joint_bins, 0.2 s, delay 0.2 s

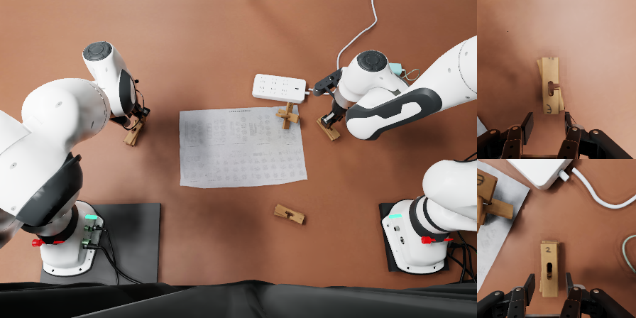R joints -25 5 57 -157 -11 160 8, 328 -305 64, 1 0 -100, 56 -83 0, 46. L joints 58 -26 -96 -154 -54 145 -143, 346 355 67, 0 0 -100, 44 90 0, 46. Camera -165 29 1102, 33 -1 -94, -1 -100 1

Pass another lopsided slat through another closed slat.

128 128 128 128 128 128 128 132 128 128 128 128 128 128 128 132
